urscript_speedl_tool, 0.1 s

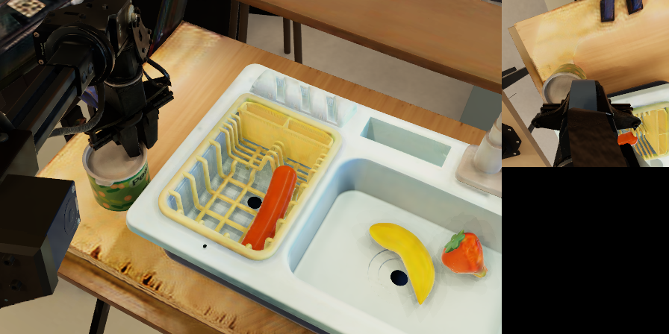R -119 494 408, -1 100 2, 72 -1 70, 9. Camera 597, 0 80 60, 100 0 0

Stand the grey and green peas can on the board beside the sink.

speedl(in_tool([0.002, 0.005, 0.099, 0.00, 0.00, 0.00]), a=5)
rq_move(255)
